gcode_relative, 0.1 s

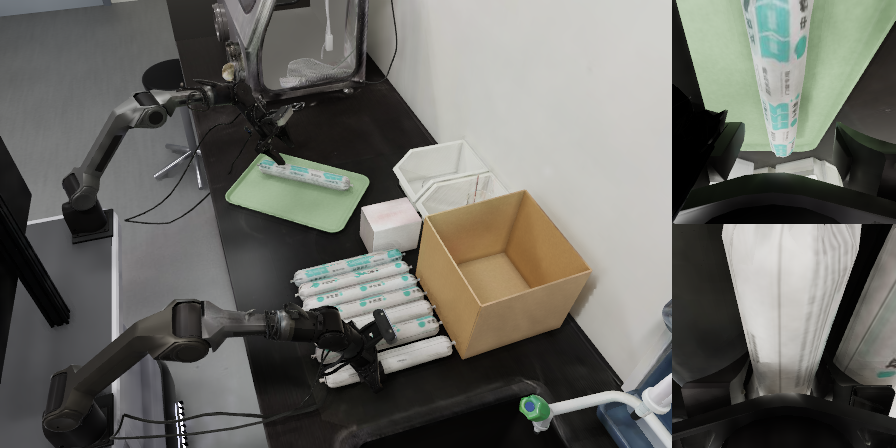R 600 -343 15, 51 1 -86, 0 100 0, 41. L 568 371 90, 47 -34 -81, 59 81 0, 68. Camera 336 -886 1039, 21 68 -70, 96 -29 0

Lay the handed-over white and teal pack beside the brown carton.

T1 G91 G1 X1.3 Y-0.4 Z2.0 A0.1 B-0.4 C0.0 S53.1
T2 G91 G1 X0.0 Y0.0 Z0.0 A0.0 B0.0 C0.0 S67.1
